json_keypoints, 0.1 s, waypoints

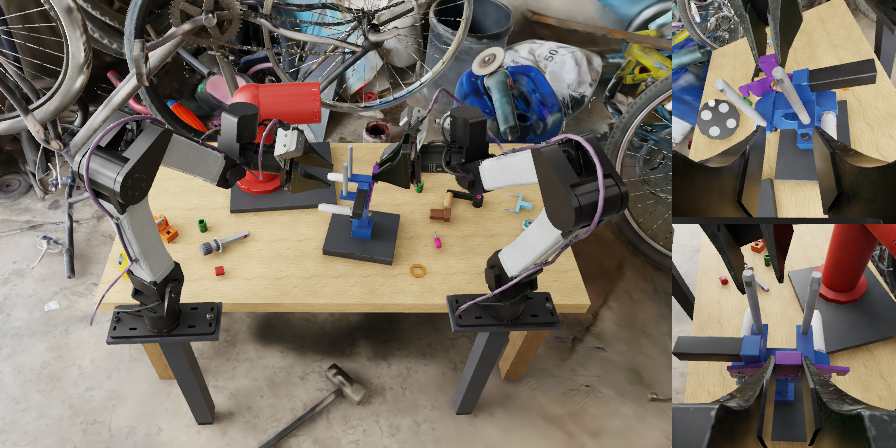R 253 -99 615, 23 96 -15, 97 -23 2, 22. L 243 11 618, -9 -99 -13, -93 13 -34, 41. Camera -578 26 1402, 66 -3 -75, -4 -100 0
{"right": {"points": [225.1, -213.9, 633.4, 232.3, -93.9, 614.3, 272.8, -103.4, 615.3]}, "left": {"points": [253.9, 129.2, 633.5, 215.3, 14.5, 607.7, 271.7, 6.8, 628.5]}}

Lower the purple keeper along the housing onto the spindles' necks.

{"right": {"points": [221.0, -211.2, 620.5, 238.8, -93.8, 600.0, 258.2, -98.5, 599.9]}, "left": {"points": [254.7, 128.8, 633.0, 215.8, 14.1, 607.2, 272.7, 6.3, 628.8]}}
